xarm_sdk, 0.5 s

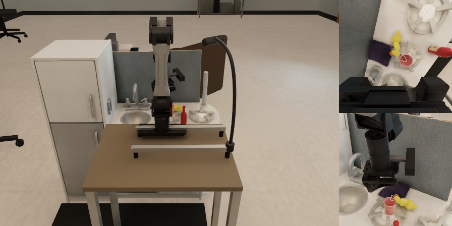R 323 42 112, 17 -2 -99, -92 -37 -15, 49. Camera -962 -36 740, 87 1 -49, 0 -100 0
arm.set_servo_cartesian([322.8, 41.6, 112.1, -171.5, -4.8, -68.6])
arm.set_gripper_position(558)

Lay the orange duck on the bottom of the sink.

arm.set_servo_cartesian([366.1, -40.1, 113.2, -169.5, -7.1, -69.9])
arm.set_gripper_position(654)
